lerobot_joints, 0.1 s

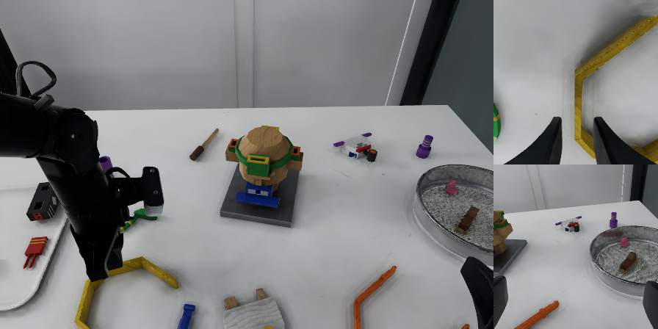R joints 4 0 -1 -5 20 14, 176 -293 172, 97 1 -25, -3 -99 -13, 100. L joints -20 103 -61 -3 51 54, 296 180 48, 0 0 -100, -95 -30 0, 23. Camera -2 -21 470, 76 1 -65, 0 -100 -1
{"right_j1.pos": 4.2, "right_j2.pos": -0.3, "right_j3.pos": -0.9, "right_j4.pos": -5.0, "right_j5.pos": 20.3, "right_j6.pos": 13.6, "right_grip.pos": 100, "left_j1.pos": -19.6, "left_j2.pos": 102.6, "left_j3.pos": -60.6, "left_j4.pos": -2.9, "left_j5.pos": 50.8, "left_j6.pos": 54.4, "left_grip.pos": 23}

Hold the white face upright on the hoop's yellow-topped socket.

{"right_j1.pos": 4.2, "right_j2.pos": -0.3, "right_j3.pos": -0.9, "right_j4.pos": -5.0, "right_j5.pos": 20.3, "right_j6.pos": 13.6, "right_grip.pos": 100, "left_j1.pos": -19.8, "left_j2.pos": 104.8, "left_j3.pos": -59.6, "left_j4.pos": -2.8, "left_j5.pos": 48.1, "left_j6.pos": 54.4, "left_grip.pos": 23}
